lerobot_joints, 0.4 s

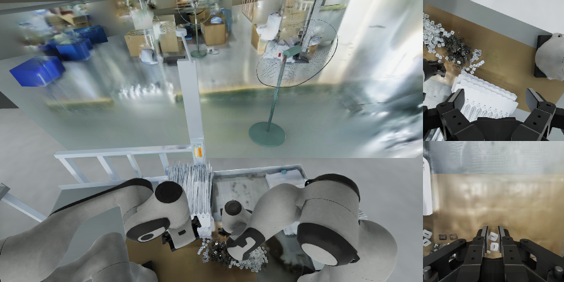R joints 1 17 -3 -151 3 167 4, 233 -27 21, 0 0 -100, 10 -100 0, 14. L joints 3 -58 2 -164 1 103 48, 128 168 314, -2 2 -100, -45 89 3, 85. Camera -113 26 1083, 70 5 -71, 4 -100 -3
{"right_j1.pos": 1.3, "right_j2.pos": 16.5, "right_j3.pos": -2.7, "right_j4.pos": -150.7, "right_j5.pos": 3.1, "right_j6.pos": 167.2, "right_j7.pos": 3.8, "right_grip.pos": 17, "left_j1.pos": 3.0, "left_j2.pos": -58.5, "left_j3.pos": 2.1, "left_j4.pos": -163.6, "left_j5.pos": 1.3, "left_j6.pos": 103.4, "left_j7.pos": 48.1, "left_grip.pos": 100}

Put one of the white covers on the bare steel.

{"right_j1.pos": 1.3, "right_j2.pos": 15.8, "right_j3.pos": -2.9, "right_j4.pos": -150.5, "right_j5.pos": 3.0, "right_j6.pos": 166.3, "right_j7.pos": 3.6, "right_grip.pos": 0, "left_j1.pos": 3.0, "left_j2.pos": -58.5, "left_j3.pos": 2.1, "left_j4.pos": -163.6, "left_j5.pos": 1.3, "left_j6.pos": 103.4, "left_j7.pos": 48.1, "left_grip.pos": 100}
